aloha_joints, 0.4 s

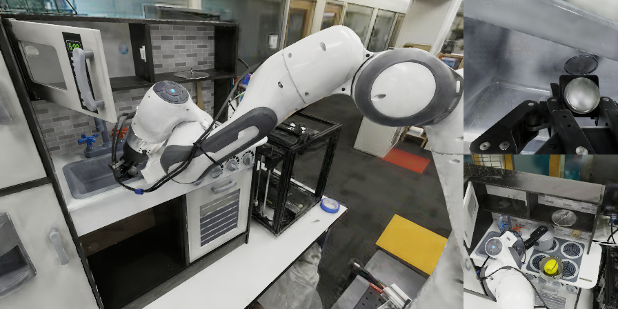R joints 12 33 15 -94 -34 160 30, 740 362 495, 58 20 -79, -33 94 -1, 30. Camera 91 531 904, 65 -59 -48, -65 -76 5
[0.215, 0.575, 0.268, -1.638, -0.588, 2.800, 0.525, 0.34]

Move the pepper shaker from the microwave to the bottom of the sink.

[0.257, 0.591, 0.206, -1.642, -0.634, 2.861, 0.601, 0.00]
